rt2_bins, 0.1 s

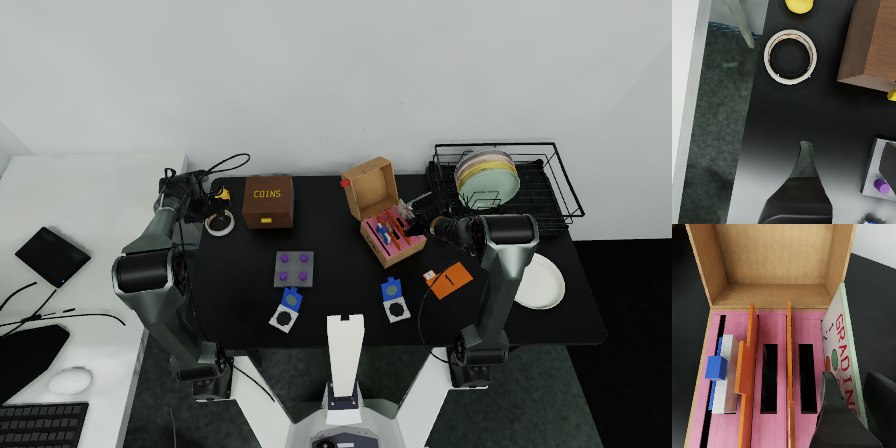R 414 -239 112, 62 31 -72, 44 -90 0, 21. L 388 333 213, 26 0 -97, 16 -99 4, 51. Camera -167 10 1078, 51 -2 -86, -5 -100 -1

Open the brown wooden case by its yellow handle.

0 127 127 128 128 128 128 200 129 126 127 128 128 128 128
